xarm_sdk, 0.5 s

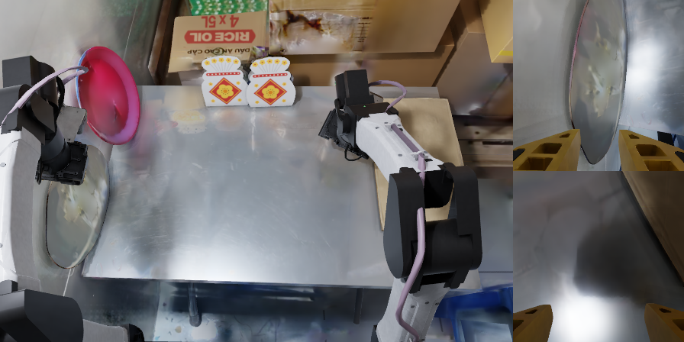R 466 -199 62, 44 -9 -89, -44 -89 -13, 61. L 294 336 231, 15 29 -95, -3 -95 -30, 25. Camera -12 -27 825, 46 4 -89, 1 -100 -4
right.set_servo_cartesian([466.0, -198.5, 61.7, -171.6, -25.5, -30.2])
right.set_gripper_position(552)
left.set_servo_cartesian([294.1, 335.7, 230.9, -162.6, -7.8, -4.0])
left.set_gripper_position(222)

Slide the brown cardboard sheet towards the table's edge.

right.set_servo_cartesian([475.4, -276.4, 50.0, -176.9, -24.2, -45.6])
right.set_gripper_position(551)
left.set_servo_cartesian([294.2, 335.7, 231.1, -162.5, -7.8, -4.0])
left.set_gripper_position(231)
